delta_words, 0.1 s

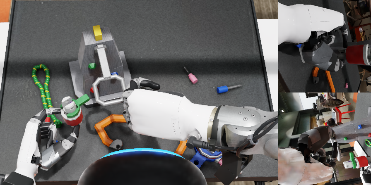R 26 618 280, -22 63 74, -95 2 -30, 9, tips 5 89 179, -5 116 176, -14 82 116, -32 84 115, -51 89 116. L -110 735 276, 82 -7 57, 57 -4 -82, 28, tips -3 -79 182, -12 -123 179, -21 -81 116, -38 -83 114, -56 -87 113. Camera 861, 3 91 42, 100 -3 0

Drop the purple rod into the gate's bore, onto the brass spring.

R right 0 open 5t500501500i500500500m500500500 L right 1 down 1 near 2 tipaway 0 close 28t500500500
